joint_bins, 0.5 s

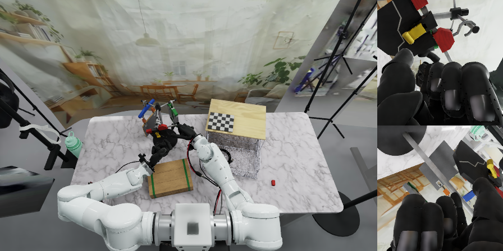R joints -68 -89 63 -71 -39 -9 8, 550 106 227, -1 100 -8, -100 -1 1, 31, tips -1 -123 193, 17 -154 191, 11 -119 114, 15 -111 103, 21 -115 96. L joints 40 -27 9 -100 139 45 -13, 481 167 242, 98 7 -17, 14 -87 48, 30, tips -31 135 201, -21 165 200, -11 118 119, -7 115 105, 2 117 92. Camera -119 -7 1290, 56 2 -83, -1 -100 -3

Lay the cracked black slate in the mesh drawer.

128 128 128 128 128 128 128 83 128 128 128 128 128 128 128 128 128 128 128 128 128 128 128 143 122 115 150 162 134 129 81 128 128 128 128 128 128 128 128 128 128 128 128 128 128 128
